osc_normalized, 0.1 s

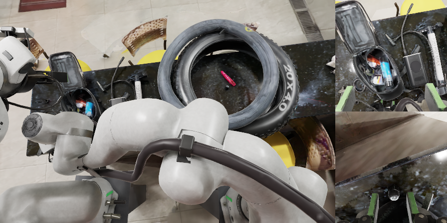R 227 369 46, 8 -3 -100, 17 99 -1, 41. L 346 360 379, 46 -1 -89, 2 -100 2, 91. Camera 67 -5 907, 33 3 -94, 4 -100 -1

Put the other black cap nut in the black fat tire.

[0.002, 0.001, -0.024, 0.000, 0.000, 0.000, 0.10, 0.000, 0.000, 0.000, 0.000, 0.000, 0.000, -1.00]
